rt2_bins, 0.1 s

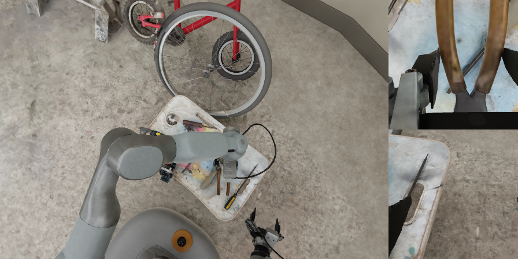R 415 -213 141, 80 11 -59, 13 -99 0, 92. L 476 16 87, -15 -15 -98, -49 87 -6, 54. Camera 361 103 1080, 19 13 -97, 55 -83 0

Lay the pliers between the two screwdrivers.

0 128 128 128 128 128 128 0 123 122 127 129 131 105 219
